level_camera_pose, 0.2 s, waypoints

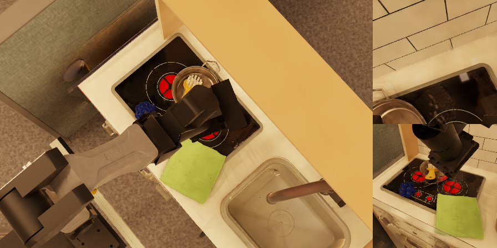R 32 1247 235, 55 74 39, 38 19 -91, 29. Camera 1344, -1 99 17, 100 1 0
R508812309555574539538519409029

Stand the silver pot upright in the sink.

R509814311555573541541519411030
